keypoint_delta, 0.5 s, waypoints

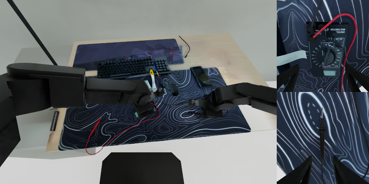R 321 574 219, -1 100 1, 15 -1 99, 40. L 12 554 236, 1 100 2, 39 1 -92, 87. Base. Camera 601, 0 86 51, 100 0 0

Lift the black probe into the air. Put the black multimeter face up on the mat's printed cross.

R501510500502500505501500496 L499514500502499493498500501
